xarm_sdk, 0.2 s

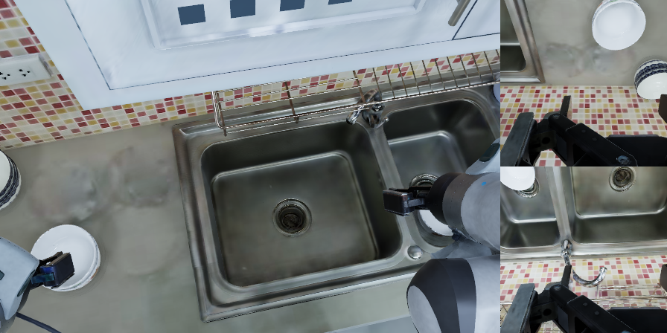R 348 -303 390, 45 -2 -89, 5 100 1, 88. L 345 313 403, 48 1 -88, -2 100 0, 88. Camera 141 18 1113, 38 -8 -92, -20 -98 0
right.set_servo_cartesian([347.6, -303.0, 389.6, 179.6, 26.5, 177.0])
right.set_gripper_position(850)
left.set_servo_cartesian([345.3, 312.7, 402.9, -179.7, 28.4, -178.7])
left.set_gripper_position(850)

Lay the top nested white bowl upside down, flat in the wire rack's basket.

right.set_servo_cartesian([365.6, -299.2, 384.4, 185.3, 25.4, 175.0])
